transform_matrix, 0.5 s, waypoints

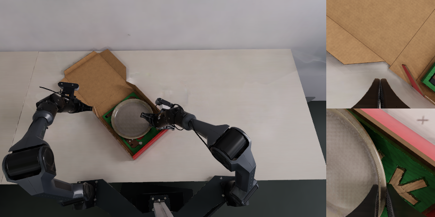R 297 32 35, 14 42 -90, -27 -86 -44, 8. L 371 354 96, 36 -8 -93, -20 -98 0, 0. Camera 7 -11 956, 37 -1 -93, -2 -100 0
right matrix: 0.954 -0.268 0.135 0.297 -0.300 -0.858 0.417 0.032 0.004 -0.439 -0.899 0.035; gripper: 0.008
left matrix: 0.912 -0.200 0.359 0.371 -0.185 -0.980 -0.077 0.354 0.367 0.004 -0.930 0.096; gripper: 0.000

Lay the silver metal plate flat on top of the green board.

right matrix: 0.955 -0.268 0.129 0.295 -0.297 -0.862 0.410 0.028 0.002 -0.430 -0.903 0.039; gripper: 0.012
left matrix: 0.916 -0.189 0.353 0.372 -0.177 -0.982 -0.065 0.353 0.359 -0.003 -0.933 0.096
